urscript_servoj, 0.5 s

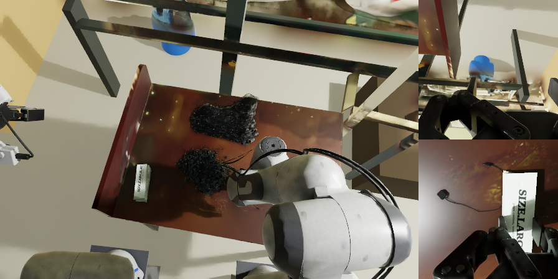R joints 4 7 4 -161 -3 163 23, 341 -196 20, -9 0 -100, 24 97 -3, 36. L joints 3 -49 27 -147 8 128 22, 374 455 425, 48 -1 -88, 0 100 -1, 88. Camera 62 -39 1163, 36 2 -93, 10 -99 2
servoj([0.0665, 0.1295, 0.0684, -2.8063, -0.0519, 2.8463, 0.4073]) # right
rq_move(151) # right
servoj([0.0533, -0.8508, 0.4682, -2.5614, 0.1360, 2.2260, 0.3760]) # left
rq_move(0) # left

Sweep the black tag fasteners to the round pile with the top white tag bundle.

servoj([0.1693, 0.2063, 0.1275, -2.7095, -0.0275, 2.8074, 0.5616]) # right
rq_move(254) # right
